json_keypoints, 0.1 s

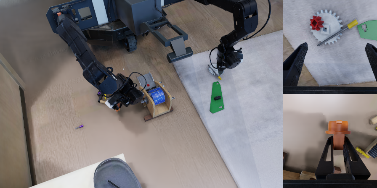R 246 -225 86, 0 -31 -95, -91 -39 13, 15. L 253 394 122, -8 32 -95, 82 -51 -24, 92. Camera 806 -337 1129, -47 20 -86, 39 92 0
{"right": {"points": [245.8, -187.5, 199.6, 261.5, -218.0, 83.3, 229.6, -231.6, 87.8]}, "left": {"points": [262.3, 356.4, 235.6, 298.8, 365.6, 108.7, 206.8, 423.0, 135.6]}}

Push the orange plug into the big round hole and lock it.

{"right": {"points": [244.3, -190.4, 209.4, 251.0, -210.5, 90.9, 236.1, -223.4, 93.9]}, "left": {"points": [262.3, 356.4, 235.6, 299.4, 365.3, 108.5, 206.3, 423.3, 135.6]}}
